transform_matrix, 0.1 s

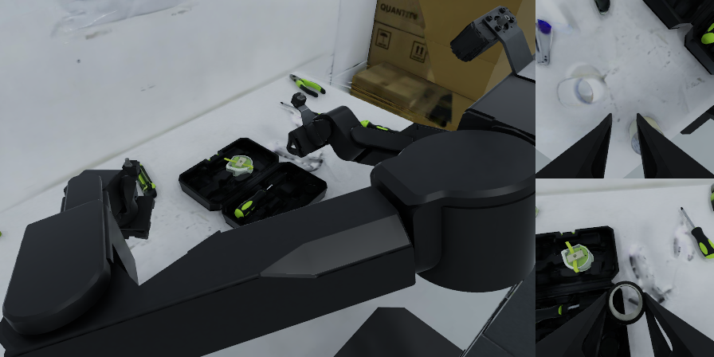R 470 -108 95, 67 -5 -74, -9 -100 -1, 50. L 478 346 118, 18 -19 -96, -71 -70 0, 34. Camera -56 514 708, 53 -52 -67, -70 -71 0
right matrix: 0.740 -0.093 0.666 0.470 -0.077 -0.996 -0.054 -0.108 0.669 -0.011 -0.744 0.095; gripper: 0.050
left matrix: 0.678 -0.712 0.183 0.478 -0.686 -0.702 -0.192 0.346 0.265 0.004 -0.964 0.118; gripper: 0.034

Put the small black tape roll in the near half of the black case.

right matrix: 0.747 0.036 0.664 0.455 0.024 -0.999 0.027 -0.081 0.665 -0.004 -0.747 0.089; gripper: 0.009
left matrix: 0.677 -0.713 0.183 0.478 -0.687 -0.701 -0.192 0.346 0.265 0.005 -0.964 0.118; gripper: 0.035
